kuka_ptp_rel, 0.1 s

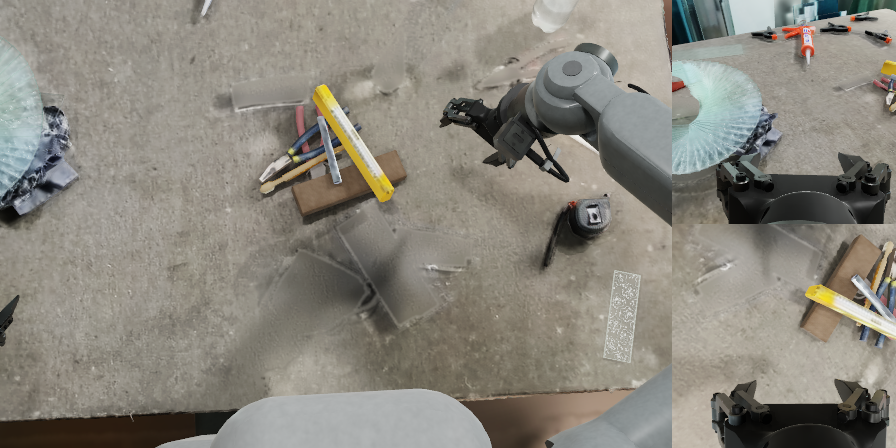R joints 33 30 -89 91 -3 20 -50, 499 -253 128, 12 26 -96, 60 75 28, 89. L joints 97 -67 -88 -116 -7 29 71, 298 442 215, 74 -32 -59, -40 -92 0, 89. Camera 112 -31 1311, 22 -1 -97, -6 -100 0

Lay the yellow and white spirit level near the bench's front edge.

R: PTP_REL {A1 1.42, A2 4.60, A3 -3.42, A4 -1.12, A5 -4.85, A6 1.80, A7 5.42}
